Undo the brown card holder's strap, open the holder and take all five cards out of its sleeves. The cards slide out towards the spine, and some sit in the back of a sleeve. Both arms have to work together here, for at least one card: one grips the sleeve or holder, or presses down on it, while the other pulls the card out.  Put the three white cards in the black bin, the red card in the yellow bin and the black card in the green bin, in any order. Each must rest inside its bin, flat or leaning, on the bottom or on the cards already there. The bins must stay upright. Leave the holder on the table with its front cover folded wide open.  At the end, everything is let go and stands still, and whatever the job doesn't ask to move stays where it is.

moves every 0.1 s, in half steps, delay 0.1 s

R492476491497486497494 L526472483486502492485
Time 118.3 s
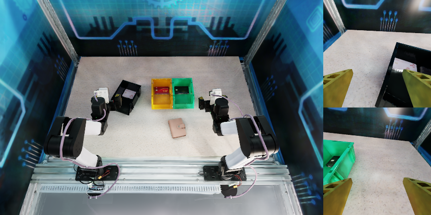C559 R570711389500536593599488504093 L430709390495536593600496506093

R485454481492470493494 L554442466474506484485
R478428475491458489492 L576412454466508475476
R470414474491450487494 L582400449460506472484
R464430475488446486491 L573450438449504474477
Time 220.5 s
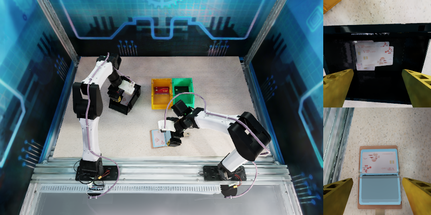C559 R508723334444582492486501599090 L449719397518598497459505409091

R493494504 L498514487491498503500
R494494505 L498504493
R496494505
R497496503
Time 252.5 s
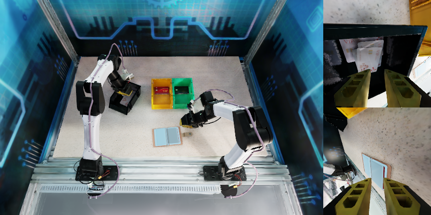C559 R528721349425565493565576507021 L455720395533593485585464462025

R501504496 L498498493
R501504496 L498498493
R501502496 L497498495
R501502496 L499498496
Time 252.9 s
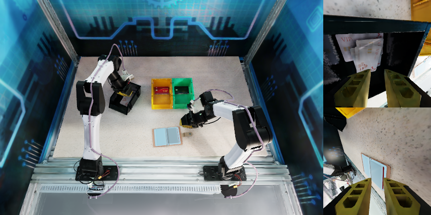C559 R528721349425566493565575507021 L455720395533593485585464462025

R501502496
hold
hold
hold
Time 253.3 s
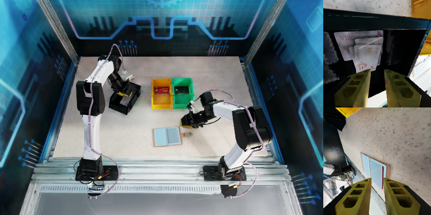C559 R528722349425566492565575506021 L455720394533593484585463463025

hold
L497454497507500496500
L496412493514500494500
L494374486522500490500
L492340483529500488500
L480346454526494489500
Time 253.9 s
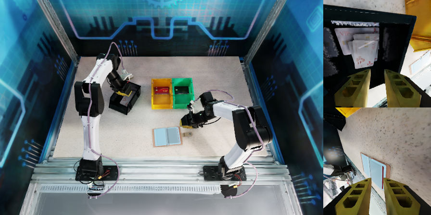C559 R528722349425566492565575506021 L455710393534593488585464462025

L468372426516490494500
L484420408507486498500
L507454412504482499500
L519476437504484499500
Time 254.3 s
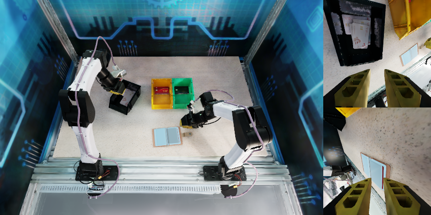C559 R528722349425566492565575506021 L450696377536593491587463468025

L542490464510482501490
L558496480516482501490
L569504477516480501494
L552494495518482501500
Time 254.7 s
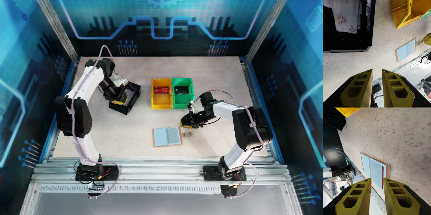C559 R528722349425566492565575506021 L458699366535593487590463476016

L550492500520480502493
L555498498520478502493
L563504483518478503500
L552496495521482500500
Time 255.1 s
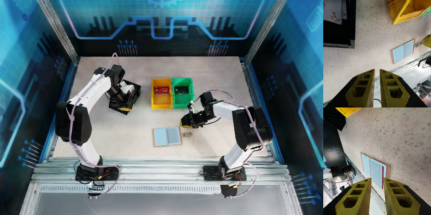C559 R528722349425566492565575506021 L467702358533594488592466483008

L551494503521478500500
L556500500521476500500
L567506491518474501500
L557498498520480497500
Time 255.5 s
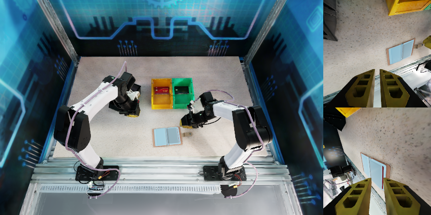C559 R528722349425566492565575506021 L475706351530595489595469490008

L557498506520480496492
L560502508522480496492
L569510500520480496500
L579516492521482494500
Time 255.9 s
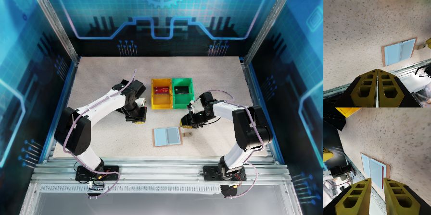C559 R528722349425566492565575506021 L483711345527596490596473497000

L582518499521480494500
L582518506521480492500
L585522509519480491500
L584532506517480492500
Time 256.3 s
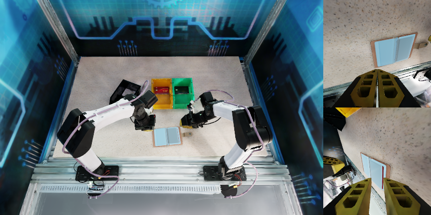C559 R528722349425566492565575506021 L492715339527596493596473501000

L580536505514482494500
L563524513514484494500
L558516517515486492500
L553512520515486492500
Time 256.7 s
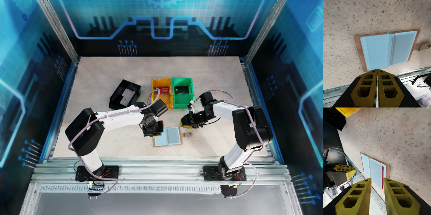C559 R528722349425566492565575506021 L500721335525597494597475506000

L552512515515490492500
L550510515515492492500
L545506518515492492500
L542504521515492492500
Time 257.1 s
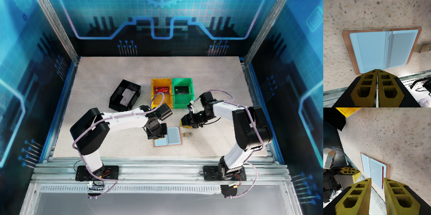C559 R528722349425566492565575506021 L505725332525597495597476510000

L540502520513494491500
L540500520513494491500
L542500521514496489500
L542498521515496490500
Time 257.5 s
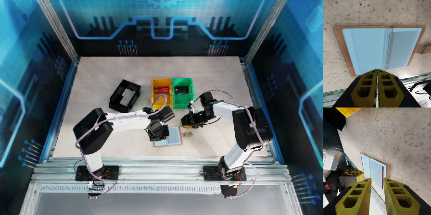C559 R528722349425566492565575506021 L506727331524597495597477512000

L539494524515498490500
L534490525515498490500
L531488528515498490500
L531488528515498490500
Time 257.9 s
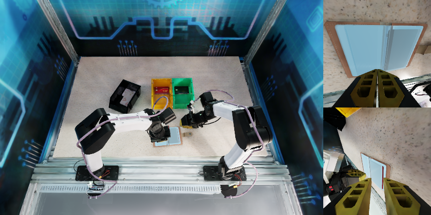C559 R528722349425566492565575506021 L507728331524597496596477512000

L531488528514498489500
L529488528514498489500
L529488523513500491500
L523488519511500493500
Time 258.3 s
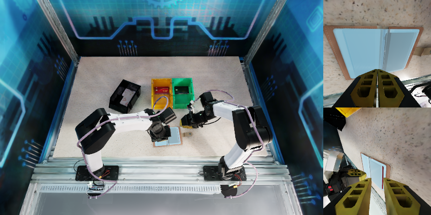C559 R528722349425566492565575506021 L509728332526597499596475512000

L519490514506500493500
L510492509
L503496503
hold
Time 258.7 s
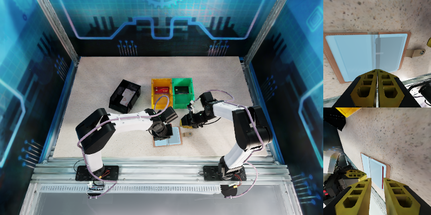C559 R528722349425566492565575506021 L511727334528596502595472511000

hold
L501508496
L502518494500502500500
L502518492
L498526491
L495528490
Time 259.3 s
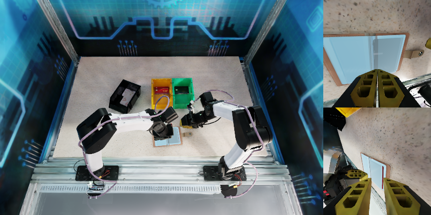C559 R528722349425566492565575506021 L512727335530595502595470511000

L490530491
L487528488496502505500
L483524487496502505500
L479524485496502505500
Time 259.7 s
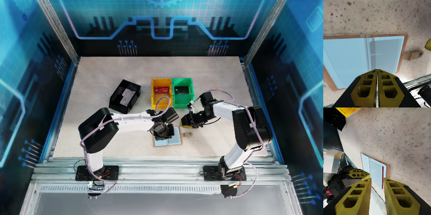C559 R528722349425566492565575506021 L514729335531595503595469511000

L475526484496502505500
L471530485496500505500
L471528485496500505500
L471528485496502505500
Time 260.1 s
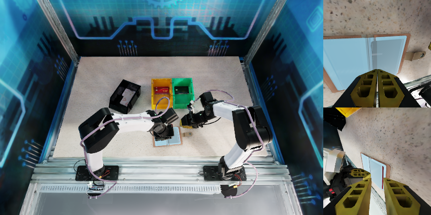C559 R528722349425566492565575506021 L513729335531595503594469511000

L471528485496502507500
L471528485496502507500
L471528485496502507500
L471528485495502509500
L472528483495502509500
L472528483495502509500
L471528485495502509500
L467532486495500509500
L465536485495500509500
L465536483495502509500
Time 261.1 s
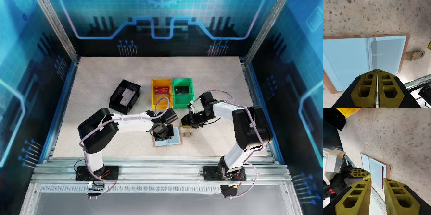C559 R528722349425566492565575506021 L513730335532595504594468510000

L465534483495502509500
L466534481495502511500
L466534481495502511500
L466534481495502511500
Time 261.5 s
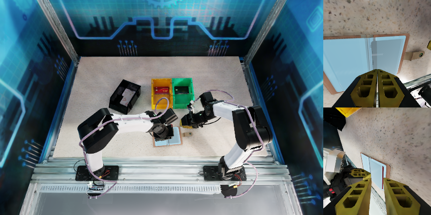C559 R528722349425566492565575506021 L513730335533594504594467510000

L465534483495502511500
L465534483495502511500
L465534483495502511500
L471528485495502511500
L477522487495502511500
L482514490495502511500
L487508494495502511500
L490502497495502511500
L496496501495500509500
L492484498496502507500
L487476496496502507500
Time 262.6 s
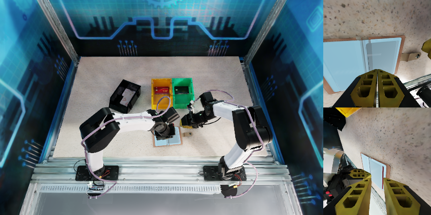C559 R528722349425566492565575506021 L515728336532595504594468510000

L481484492495502509500
L480490490495502509500
L481494488496502507500
L482496490496502507500
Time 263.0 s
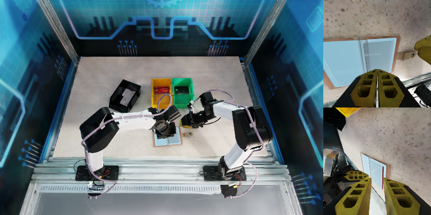C559 R528722349425566492565575506021 L516726336531595503594469510000

L483496493496502505500
L485496494
L488496492
L491494495
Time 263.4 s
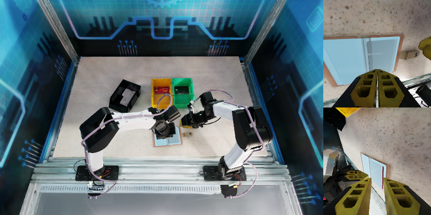C559 R528722349425566492565575506021 L514727335528596502595472511000

L495494496
L498494499
L500492500
L500492500
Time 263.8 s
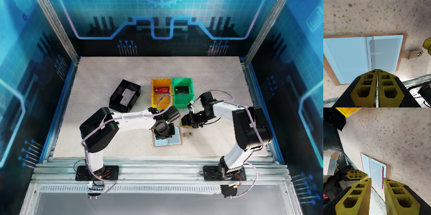C559 R528722349425566492565575506021 L514727335527596501596473510000

L502494501
hold
hold
L493508496
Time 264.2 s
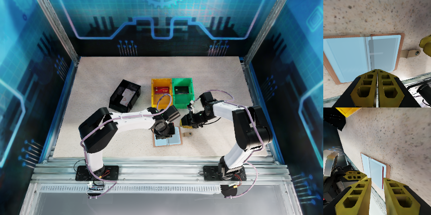C559 R528722349425566492565575506021 L514726335528596502595472510000

L486516490
L483524487
L483530487
L496530493
L504526499
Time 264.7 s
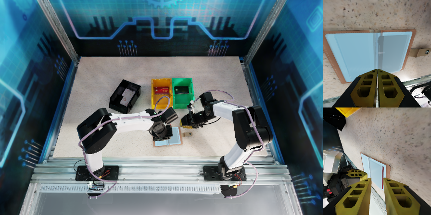C559 R528722349425566492565575506021 L510728333526597500596474510000

L508520500
L508516500
L504516499
L499520498
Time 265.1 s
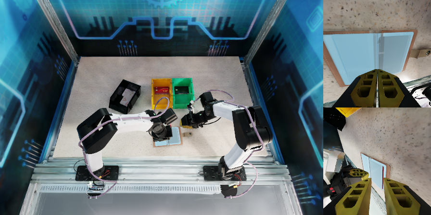C559 R528722349425566492565575506021 L511729333528596501596472510000

L495524496
L491528495
L487532494
L487530496
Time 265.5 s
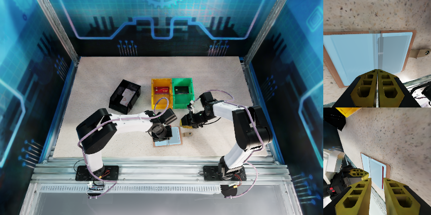C559 R528722349425566492565575506021 L511729333529596502595471510000

L487530494
L487530494
L487530494
L487530494
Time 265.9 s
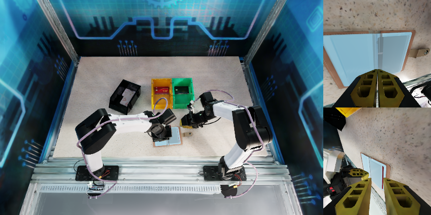C559 R528722349425566492565575506021 L511729333530595502595470510000

L487530494
L487530494498500506500
L487530494498500506500
L487530494498500506500
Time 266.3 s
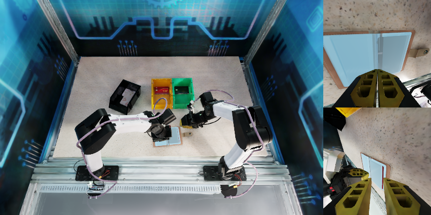C559 R528722349425566492565575506021 L511729333531595502595469510000

L485534494498500508500
L481538492498498508500
L481538492498498508500
L483538493498500508500
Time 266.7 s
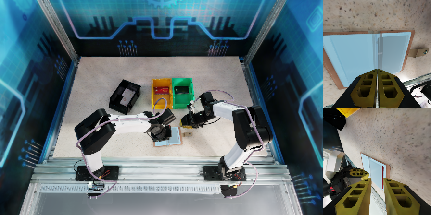C559 R528722349425566492565575506021 L511729333532595503594468509000

L483536493495500509500
L483536493495498509500
L481538492495498509500
L481538492497498510500
L481538492497498510500
L483536493497498510500
L485530494495498509500
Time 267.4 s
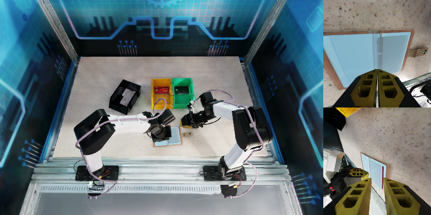C559 R528722349425566492565575506021 L511729333533595503594467509000

L487522496495498509500
L490516497495498509500
L492508498497498510500
L498500499497498510500
L499494502497498510500
L503482503498498508500
L505474504
L501482502
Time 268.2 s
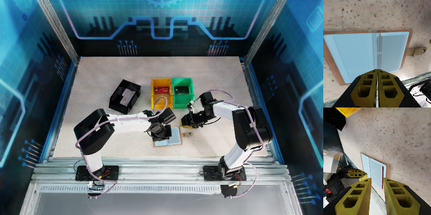C559 R528722349425566492565575506021 L511727333531595502595469510000

L499490502
L499494502
L503494503
L505492504
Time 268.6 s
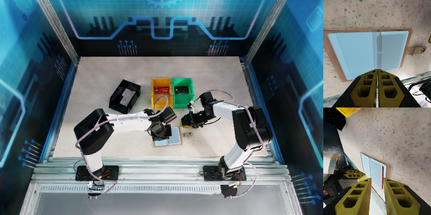C559 R528722349425566492565575506021 L510726333529596501595471510000

L505494504
L503498503
hold
L504510499
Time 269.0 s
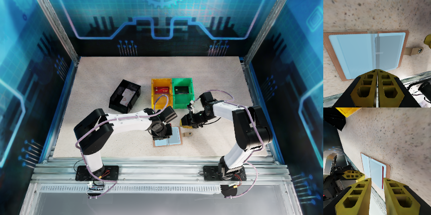C559 R528722349425566492565575506021 L511725334529596502595471510000

L509520497
L509526497
L508534494
L508538494
